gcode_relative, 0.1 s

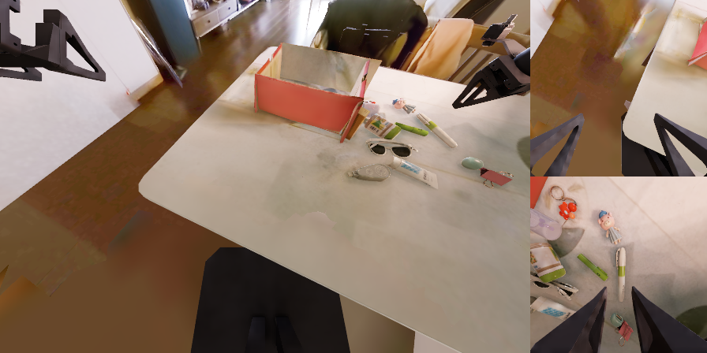R 557 -455 93, 23 8 -97, 28 -96 -1, 35. L 477 333 195, 51 0 -86, 1 -100 0, 99. Base. Camera 217 26 328, 50 -1 -87, 0 -100 1

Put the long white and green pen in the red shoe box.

T1 G91 G1 X1.7 Y-0.4 Z-8.0 A0.2 B-0.1 C-0.2 S39.9
